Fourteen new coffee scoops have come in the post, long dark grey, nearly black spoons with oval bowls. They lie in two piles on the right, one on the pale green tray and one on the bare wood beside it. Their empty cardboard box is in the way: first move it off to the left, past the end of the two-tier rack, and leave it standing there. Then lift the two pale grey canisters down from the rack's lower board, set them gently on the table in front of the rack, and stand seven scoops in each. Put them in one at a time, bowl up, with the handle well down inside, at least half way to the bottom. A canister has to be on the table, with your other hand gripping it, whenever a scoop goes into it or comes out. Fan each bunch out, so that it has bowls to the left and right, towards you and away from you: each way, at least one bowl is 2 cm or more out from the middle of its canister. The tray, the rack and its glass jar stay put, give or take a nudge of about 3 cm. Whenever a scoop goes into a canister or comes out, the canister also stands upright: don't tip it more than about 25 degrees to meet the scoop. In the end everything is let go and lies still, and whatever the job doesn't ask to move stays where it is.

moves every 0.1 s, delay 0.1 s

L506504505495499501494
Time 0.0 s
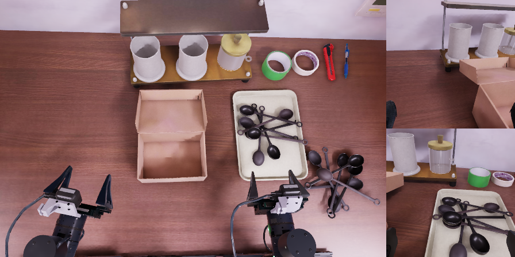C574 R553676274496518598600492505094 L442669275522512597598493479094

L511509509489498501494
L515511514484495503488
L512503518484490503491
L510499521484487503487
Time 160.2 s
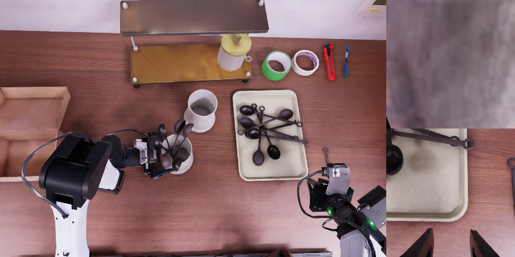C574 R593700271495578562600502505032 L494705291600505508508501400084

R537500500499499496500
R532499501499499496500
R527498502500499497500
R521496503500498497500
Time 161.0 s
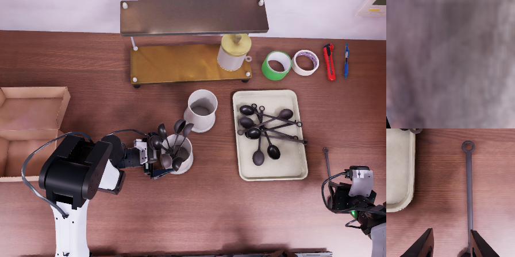C574 R610703269498582558600501501032 L494705291600505508508501400084

R512496502
R512496502
R513496502500499498500
R510495502
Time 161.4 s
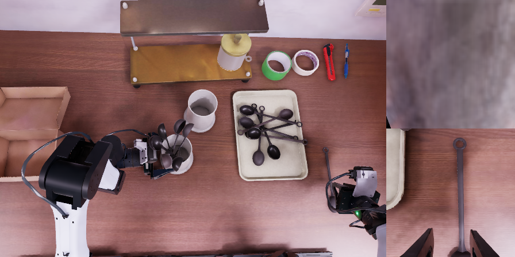C574 R612704269499582557600502500032 L494705291600505508508501400084

R507494503
R505494503
R505494503
R504495503
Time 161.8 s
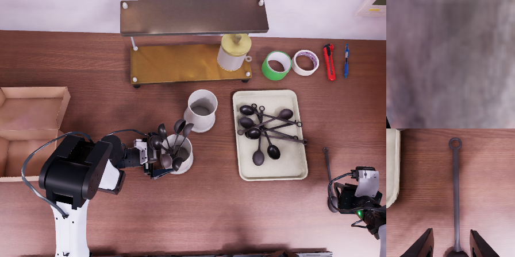C574 R614704269499582557600501500032 L494705291600505508508501400084

R504495503
R504496502
R502497501
hold
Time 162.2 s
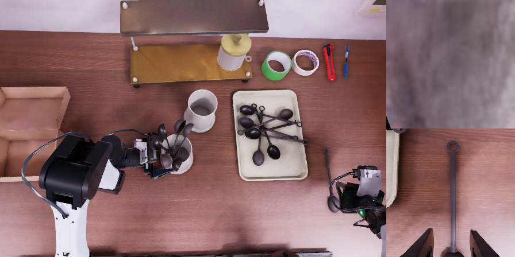C574 R615703269500582558600500501032 L494705291600505508508501400084

hold
hold
R499513498494499500500
R497524495490499500500
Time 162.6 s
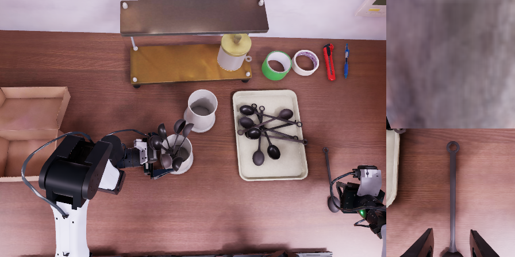C574 R615703269500582557600500501032 L494705291600505508508501400084

R496530493487498499500
R496525495489498498500
R496522497493498499500
R496521497496499499500
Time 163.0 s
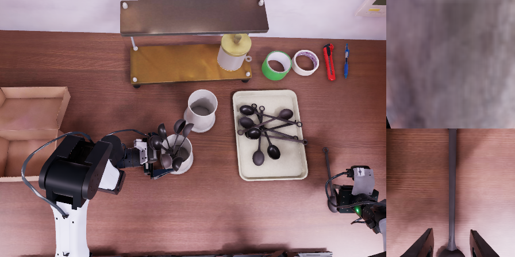C574 R616711268500588548600500502032 L494705291600505508508501400084

R493520497497499500500
R490519497497499502500
R489518497498499502500
R490517498
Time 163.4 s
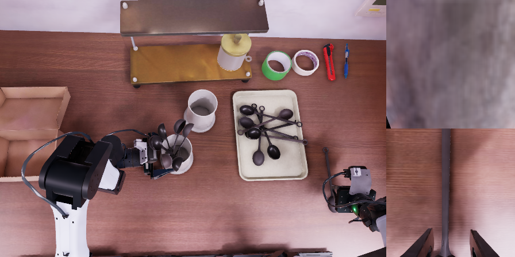C574 R617714268501588547600498502032 L494705291600505508508501400084

R489514497498499502500
R491513497498499502500
R494511498
R493510498
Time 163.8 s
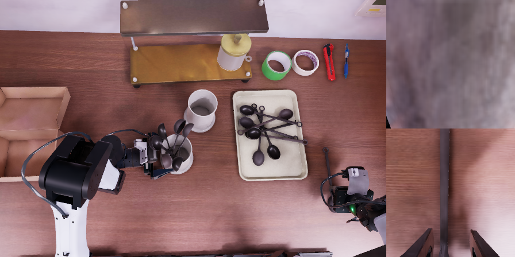C574 R617717268501589547600498502032 L494705291600505508508501400084

R493508498
R494506499
R494506498
R494505498
R494505498
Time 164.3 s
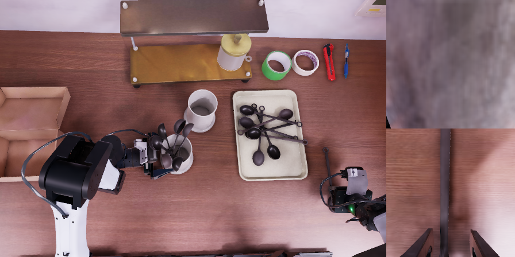C574 R617718267500589546600499502032 L494705291600505508508501400084

R493505498
R494504499
R496503500
R496503500
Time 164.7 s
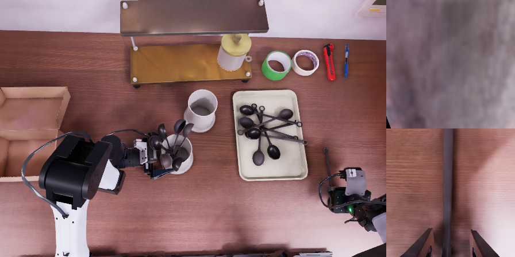C574 R616718267500589546600499502032 L494705291600505508508501400084

R496502499
R496503499
R496502499
R496503499
R496502499
R496502499
R496503498
R496502499
R496502499499500502468
R496503498499500502468
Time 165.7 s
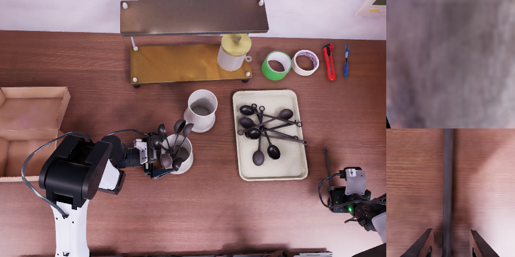C574 R615718268499589547600499503022 L494705291600505508508501400084

R500502497499501500490
R501502497499501500490
R501502497498501500490
R502498499
R503495500
R505488502
R506482503
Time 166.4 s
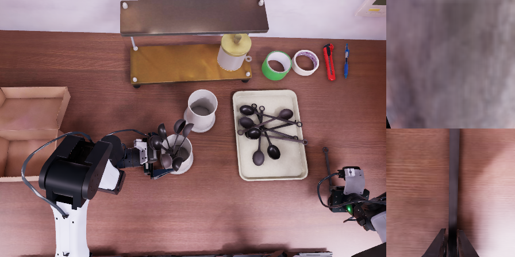C574 R614718268497589546600501503011 L494705291600505508508501400084

R508471504
R509461505502500496490
R511454506504500494490
R512450509506500493490
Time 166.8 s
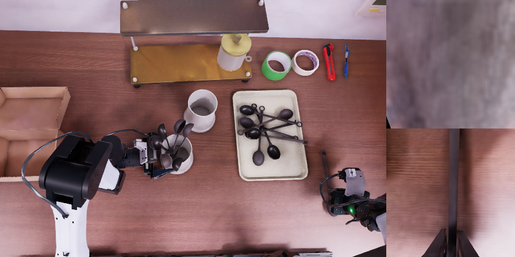C574 R612715265493591541600506502011 L494705291600505508508501400084

R513460510507500493490
R513470511507500494490
R511479510506500495490
R510480509506500496490
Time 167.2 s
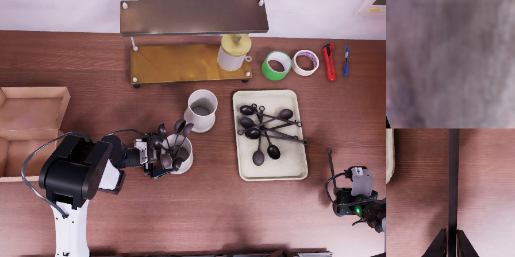C574 R612709265496591541600504502011 L494705291600505508508501400084

R510480509506500496490
R510480509506500496490
R509482509505500496490
R504488507504499498490
